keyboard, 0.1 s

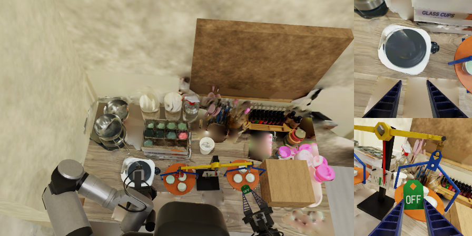R 323 1115 251, -34 4 94, 89 -30 33, 35. L -121 1170 289, -4 82 58, 100 0 7, 46. Camera 1301, 2 88 48, 100 -2 0

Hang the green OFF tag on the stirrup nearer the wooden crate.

R> d2 r6 w5 i3 e2 j2 x35
